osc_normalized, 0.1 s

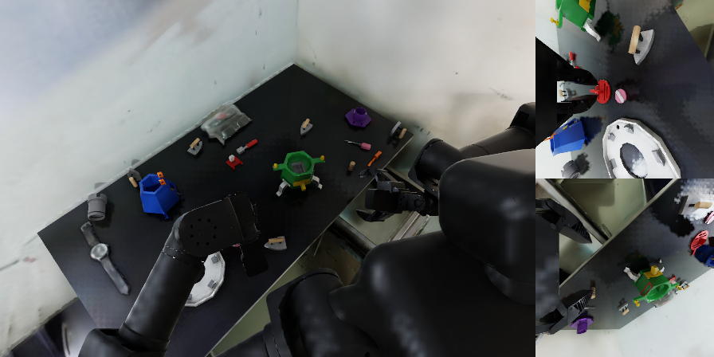R 348 -30 27, 61 33 -72, 79 -23 57, 94. L 338 338 50, 49 9 -87, -18 98 0, 21. Camera -29 326 767, 54 -12 -83, -21 -98 1

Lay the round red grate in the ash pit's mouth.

[0.000, 0.000, 0.000, 0.000, 0.000, 0.000, -1.00, 0.000, 0.007, -0.009, 0.000, 0.000, 0.000, 0.52]
